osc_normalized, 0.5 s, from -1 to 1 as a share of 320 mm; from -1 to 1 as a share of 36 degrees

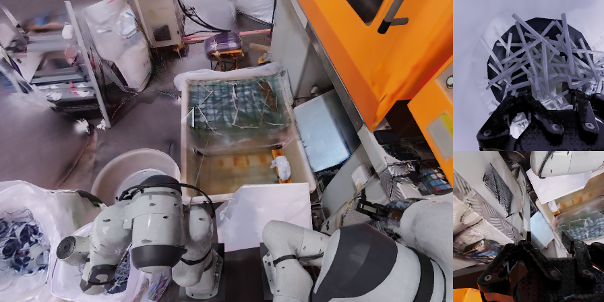R -6 -295 964, 41 -20 -89, 42 91 -1, 56. L -18 564 406, 0 0 -100, -88 47 0, 56. Camera -187 46 1520, 55 1 -83, -1 -100 -3

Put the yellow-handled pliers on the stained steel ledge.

[0.000, 0.000, 0.000, 0.000, 0.000, 0.000, -0.31, 0.001, -0.015, 0.331, 0.000, 0.000, 0.000, -0.28]
